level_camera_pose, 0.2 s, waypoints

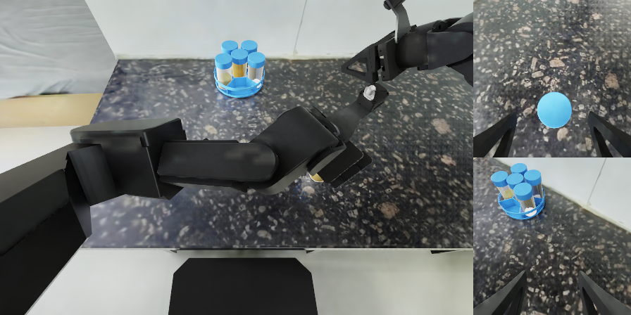R 255 290 404, -48 65 58, 78 2 62, 56. L 179 330 211, 59 71 38, 54 1 -84, 78. Base. Camera 458, 0 87 50, 100 0 0
R564572351452565558578502562056 L545583303559571538554501416078 B500500500

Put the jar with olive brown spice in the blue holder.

R564572351452565558578502562057 L546585303560570538554500416080
